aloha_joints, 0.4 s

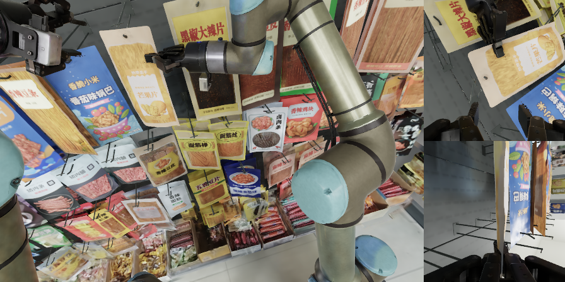R joints 105 -73 27 42 -316 -174, 485 157 1578, 48 88 5, -88 48 5, 3. L joints 47 -111 50 -93 -67 -73, 386 271 1691, 86 -28 -42, -22 55 -81, 54. Camera -123 92 1800, 71 -5 -70, -24 -96 -17
[0.815, -1.939, 0.873, -1.617, -1.178, -1.279, 0.62, 1.833, -1.281, 0.475, 0.725, -5.514, -3.028, 0.04]

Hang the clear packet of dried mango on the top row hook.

[0.815, -1.939, 0.873, -1.617, -1.178, -1.279, 0.62, 1.832, -1.270, 0.460, 0.728, -5.512, -3.053, 0.00]
